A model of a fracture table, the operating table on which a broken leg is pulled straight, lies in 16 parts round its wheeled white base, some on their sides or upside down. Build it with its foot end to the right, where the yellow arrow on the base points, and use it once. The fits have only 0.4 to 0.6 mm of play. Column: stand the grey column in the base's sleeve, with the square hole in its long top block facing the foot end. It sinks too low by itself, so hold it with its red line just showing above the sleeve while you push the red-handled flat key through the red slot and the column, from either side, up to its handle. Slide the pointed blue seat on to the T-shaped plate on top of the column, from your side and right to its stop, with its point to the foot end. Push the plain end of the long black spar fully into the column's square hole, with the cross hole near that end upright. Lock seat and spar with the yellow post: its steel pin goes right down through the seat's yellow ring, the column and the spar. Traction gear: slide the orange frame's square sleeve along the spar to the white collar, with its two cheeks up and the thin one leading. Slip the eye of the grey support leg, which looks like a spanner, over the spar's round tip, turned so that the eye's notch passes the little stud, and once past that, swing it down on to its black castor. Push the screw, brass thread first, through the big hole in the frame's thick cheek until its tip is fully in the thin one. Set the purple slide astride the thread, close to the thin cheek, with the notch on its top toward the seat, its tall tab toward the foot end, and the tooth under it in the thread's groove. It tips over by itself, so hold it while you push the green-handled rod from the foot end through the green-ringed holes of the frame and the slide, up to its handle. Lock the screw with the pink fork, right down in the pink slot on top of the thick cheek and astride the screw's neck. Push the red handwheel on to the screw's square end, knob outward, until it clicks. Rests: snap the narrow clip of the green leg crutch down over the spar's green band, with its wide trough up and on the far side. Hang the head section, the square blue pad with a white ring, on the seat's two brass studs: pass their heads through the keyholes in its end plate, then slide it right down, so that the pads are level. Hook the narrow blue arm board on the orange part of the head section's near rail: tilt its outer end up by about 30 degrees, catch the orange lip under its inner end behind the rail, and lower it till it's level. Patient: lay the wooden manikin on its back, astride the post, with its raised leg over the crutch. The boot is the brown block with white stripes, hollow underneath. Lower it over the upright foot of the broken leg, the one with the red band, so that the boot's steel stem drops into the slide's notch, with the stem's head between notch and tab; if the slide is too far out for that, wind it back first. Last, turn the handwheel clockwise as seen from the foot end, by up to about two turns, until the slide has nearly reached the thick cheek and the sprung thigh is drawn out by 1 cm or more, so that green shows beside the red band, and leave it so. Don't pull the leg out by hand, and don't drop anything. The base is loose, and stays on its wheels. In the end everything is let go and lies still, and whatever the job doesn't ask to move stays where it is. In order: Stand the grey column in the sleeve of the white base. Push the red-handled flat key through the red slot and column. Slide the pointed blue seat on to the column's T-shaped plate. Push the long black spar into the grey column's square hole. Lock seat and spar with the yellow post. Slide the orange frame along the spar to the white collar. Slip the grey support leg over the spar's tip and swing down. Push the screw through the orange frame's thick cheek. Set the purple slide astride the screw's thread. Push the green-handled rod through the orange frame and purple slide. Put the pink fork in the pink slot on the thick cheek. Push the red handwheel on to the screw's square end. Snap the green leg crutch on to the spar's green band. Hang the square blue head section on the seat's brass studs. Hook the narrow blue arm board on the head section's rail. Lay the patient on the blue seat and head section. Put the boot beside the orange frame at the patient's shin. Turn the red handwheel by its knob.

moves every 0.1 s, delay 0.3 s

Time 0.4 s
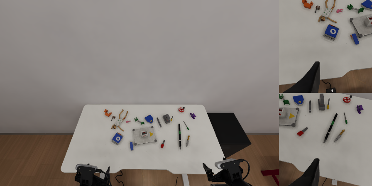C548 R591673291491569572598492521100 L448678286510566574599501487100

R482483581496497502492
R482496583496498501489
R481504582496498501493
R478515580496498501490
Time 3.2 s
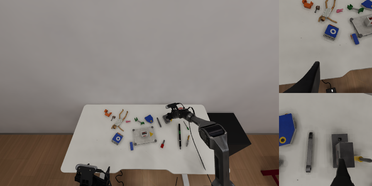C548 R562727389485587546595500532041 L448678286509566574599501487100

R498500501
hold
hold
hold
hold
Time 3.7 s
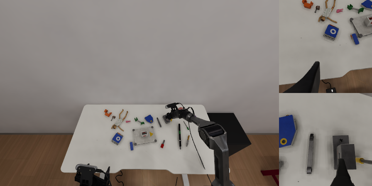C548 R562727389484587547595500532041 L448678286509566574599501487100

R496507504499499500500
R492514508500498500500
R491519510
R492521509
R494517509
R496512507
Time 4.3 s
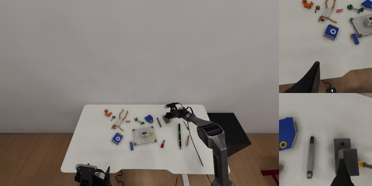C548 R560729391484587547595500532041 L448678286509566574599501487100

R497507505
R499504504
R499502502500499500495
R500500501500499500495
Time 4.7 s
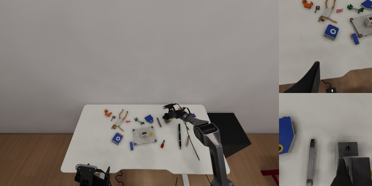C548 R559735394483587547594500533041 L448678286509566574599501487100

R500500501500499500492
R500500500500499500494
R501500500500499500492
R501500500500500500494
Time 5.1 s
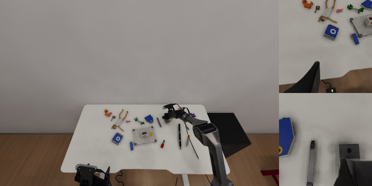C548 R558736394483587547594500533036 L448678286509566574599501487100

R501501500500500500471
R501501500500500500473
R501501500500500500479
R500501500500500500479
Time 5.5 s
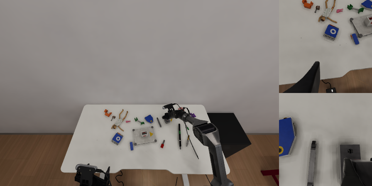C548 R558736394483587547594501534024 L448678286509566574599501487100

R500501500500500500479
hold
R500489499 L494497509502499502500
R499477499 L489493519504497504500
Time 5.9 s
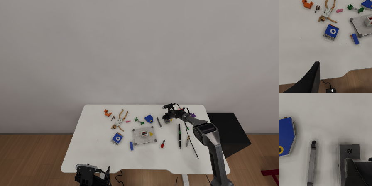C548 R558736394482587547594500534022 L448678286509566574599501487100

R496464492497503504490 L481485539509497510500
R493452488495507507490 L475479556512497514500
R483448471489516517490 L482473569517503519491
R473452455482525526490 L491470576520507521491
R463454440475530532490 L513472575522516521489
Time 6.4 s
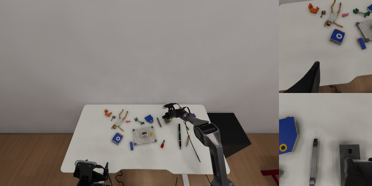C548 R558732393482588545594503533022 L444675293503563577599508489100

R458455433471531535490 L532475572522524521493
R457452431469529535490 L554483558521531519491
R457450431469528534490 L570490547519536516494
R459447432468525533490 L582501528515539511491
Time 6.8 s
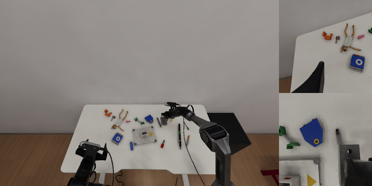C548 R550717380470589534595531504022 L443668316500547588593532484088

R459445432467524532490 L587508514511541508493
R464446437468520529490 L585514496507541504490
R476462458479512519490 L558511491503529501493
R479465461481509518490 L559515482500531499500
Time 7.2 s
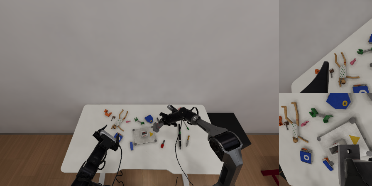C548 R536703359446582519573556460022 L465666330529533590574552457077

R483469465483507515490 L559518477498530499495
R483468465483507515490 L562521472496532498495
R486473471486504512490 L546515482497522497495
R490478477489503510490 L531510494498512498500
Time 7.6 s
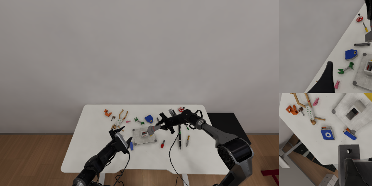C548 R528691346432572512550558436022 L486671327558531576552557437068

R493484482493501507490 L518506502500504499500
R494486485494500505490 L512503506
R496489488496499504490 L508499507
R497490490497499503490 L507497506
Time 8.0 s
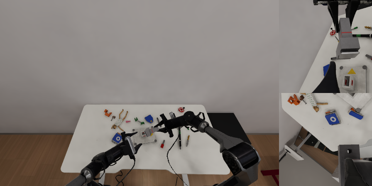C548 R525685340424565508539554425022 L499678322574534559535555424063

R497491492498499503490 L506496504
R497491492 L505495503500501497500
R497492492 L504496503
R498492492 L503496502
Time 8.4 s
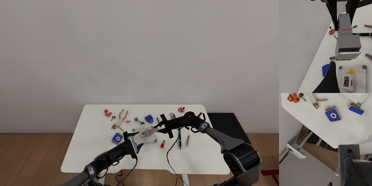C548 R524684338423564507537553423022 L501679323573534559535555424063

R498494493 L503496502
R498496495 L502496502
R499498498 L502497502
L501498501
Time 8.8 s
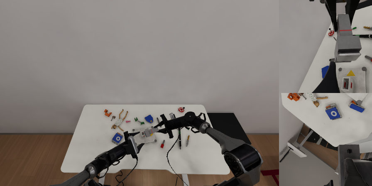C548 R524682337422562506536553423022 L502679323574534558535555424063

L501500501
hold
hold
hold
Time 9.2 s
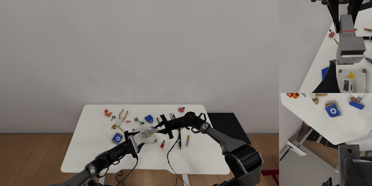C548 R523682336422562505536552423022 L503678323575533558536554424063

hold
L505502505
L511504510500499500500
L516506515
L519506517499499498500
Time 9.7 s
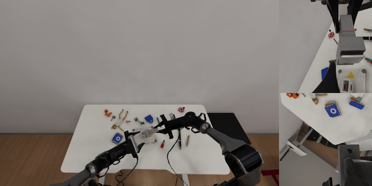C548 R523682336422562505536552423022 L503678323575533558536553423063

L517505514
L514503510
L510502505
L507501503
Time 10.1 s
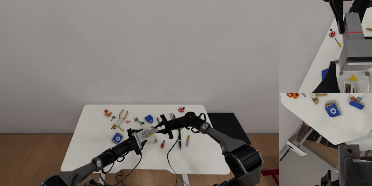C548 R523682336422562505536552423022 L507681328574533558537553423063

L505500501501501500488
L504500499501501500488
L503499499501501500488
L502499498500500500493
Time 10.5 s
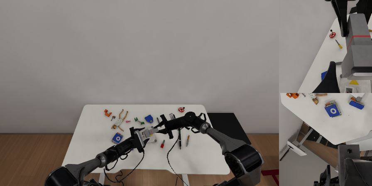C548 R523682336422562505536552423022 L510682331574533559537552423060

L502499498500500500492
L502500498500500500494
L501500499500500500460
L500501500500500500460
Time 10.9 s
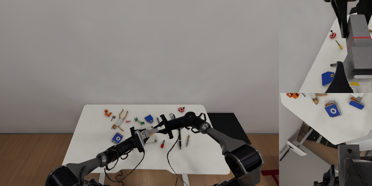C548 R523682336422562505536552423022 L511682331574532558537553424045

L500501500500500500466
L500500500500500500466
L500500500500500500466
hold
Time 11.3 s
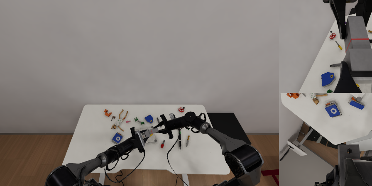C548 R523682336421562505536552423022 L511682331574532558537553424036

R500501499500500500518
R500500499500500500518
R500500500500500500515
hold
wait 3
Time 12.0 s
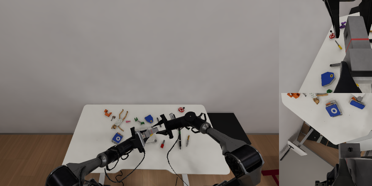C548 R523681336421561506536553423038 L511682331574533558537553424036

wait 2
R509495500
R517488500
R522484500501500499500
R524484500
R526492502504500497500 L495501509495494498490
R528499504506501495500 L490502518490489495490
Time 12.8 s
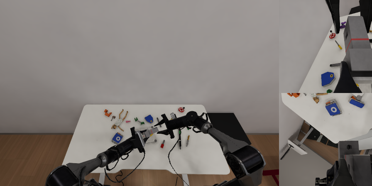C548 R526679336421561505536553423038 L511682331574533558537553424036

R541513508512501490500 L482503532480479490490
R553525509517501485500 L476504543473471485490
R567536509521500479500 L471510546467464480490
R576540510524499475500 L468515544464462478490
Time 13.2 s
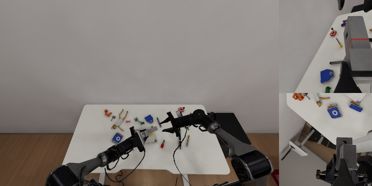C548 R534675337422562509536555425038 L510683333571535561543547423036

R581541504525497471500 L470522537462462476490
R583540499524495469500 L472526531461462475490
R583539490521492467500 L477529524461463475490
R583537485519490466500 L480531518462463474490
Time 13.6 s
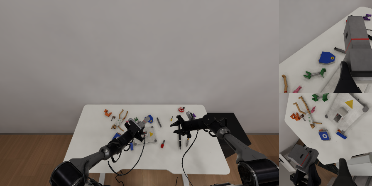C548 R554685339436574522548561437038 L502686347554546571576510436036

R581536477515488465500 L485530512462463474490
R580535471513486463500 L489530509463463473490
R571531467509486464500 L494527505463463473490
R563527466507485466500 L499525502463464472490
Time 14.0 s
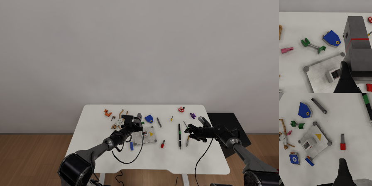C548 R580697335460585536572553455038 L495695355539564566592467478036

R549521471504487473500 L505521499463464471490
R538516475502489478500 L509518497463465471490
R526511482501492484500 L515514497462465471490
R519508486501494487500 L519512496461466471490
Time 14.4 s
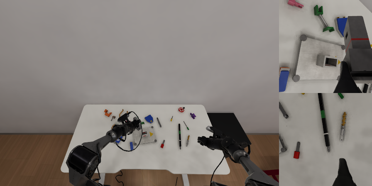C548 R601706324486590540592527471038 L493704356535579551576444534036

R514506490501496490500 L523511497460468471490
R511505493500497493500 L525511498459469471490
R508503495500498495500 L525509499461472473490
R506502497500499496500 L525507500463475475490
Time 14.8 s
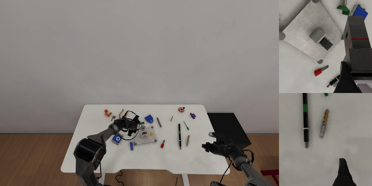C548 R608710318496591541597513480038 L498709356543584532535451580036

R505502497500499497500 L520507500471482481490
R504502498 L515508499478487485490
R504502498 L508510498487493491490
R504502498 L504512498493497495490
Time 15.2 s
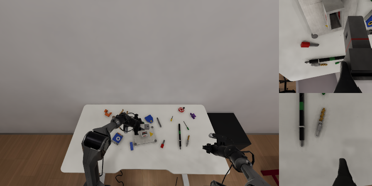C548 R610710317498591541598510481038 L506713357558580516496483599036

R503502499 L502509498496500497490
R502501499 L500507497498501498490
L499504498
L499501498
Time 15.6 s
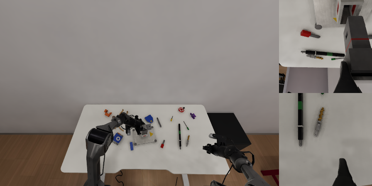C548 R610710317499591541598509482038 L509717357564576511485498599036

L499501497
L498501497
L498501497
L498501497
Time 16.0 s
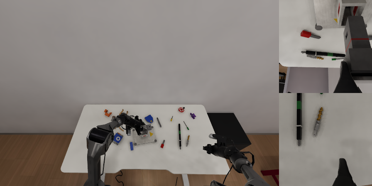C548 R611711317500591541598508482038 L510719357564576511486498599036

L499501497
L500501497
L500500497
L501500497
L501500498
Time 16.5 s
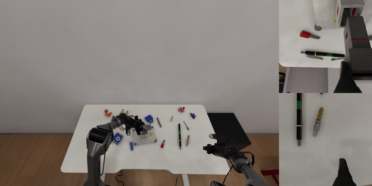C548 R611711317500591541598508482038 L509719357564576511485498599036

hold
hold
hold
L500500498500500501490
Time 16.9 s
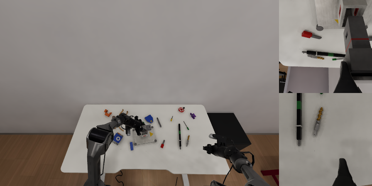C548 R611711317500591541598508482038 L509719357565576510486499599036

L499501497500500502490
L499502498
L499502500
L499502501
L499502501
L499503501
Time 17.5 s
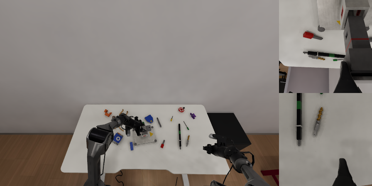C548 R611711317500591541598508482038 L509719356565576509486500599036

L499504501
L499504501
L499504502
L500504502
L500505503
L499506503
L500506503
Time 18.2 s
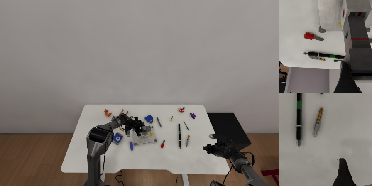C548 R611711317500591541598508482038 L509720355564576508486501599036

L500505503
L499505503
L499505503
L499505502
